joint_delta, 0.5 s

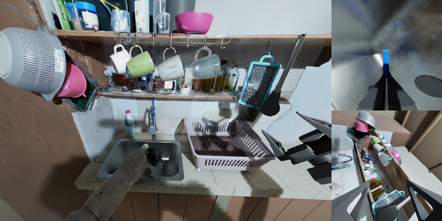R joints 18 -46 -25 133 11 30 3, 425 -267 562, 51 69 51, -27 -44 86, 89. L joints 34 24 -38 -78 -52 -10 59, 722 94 70, 44 -34 -83, -66 50 -56, 3. Torso joints -380. Base. Camera 145 59 742, 90 0 -44, 1 -100 1

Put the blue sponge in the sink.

L500495496514494497484523 B500500500
